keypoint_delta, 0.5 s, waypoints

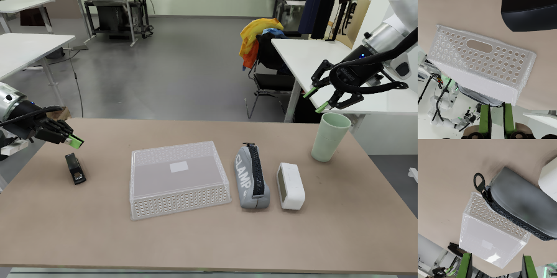R 291 308 552, -59 81 5, 41 35 -84, 45. L -366 430 511, 81 58 -11, -15 39 91, 11. Camera 566, 1 62 78, 100 -2 0

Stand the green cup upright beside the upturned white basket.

R519508483512507513563528559 L470485555490508457461521446
